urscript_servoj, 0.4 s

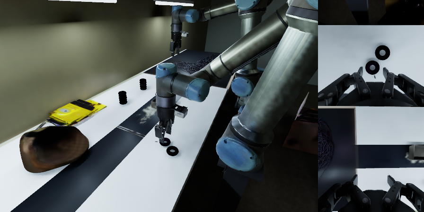R joints 69 -79 93 -104 -90 -20, 570 -342 232, 0 0 -100, 1 100 0, 87. L joints 79 -100 146 -137 -91 -11, 319 327 41, 0 0 -100, 1 100 0, 64. Camera 67 858 536, 41 -76 -50, -88 -47 0
servoj([1.2014, -1.3862, 1.6202, -1.8190, -1.5765, -0.3546]) # right
rq_move(0) # right
servoj([1.3701, -1.7411, 2.5481, -2.3868, -1.5816, -0.1878]) # left
rq_move(69) # left

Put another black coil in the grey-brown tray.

servoj([1.3698, -1.7047, 2.5654, -2.4419, -1.5817, -0.1882]) # left
rq_move(68) # left
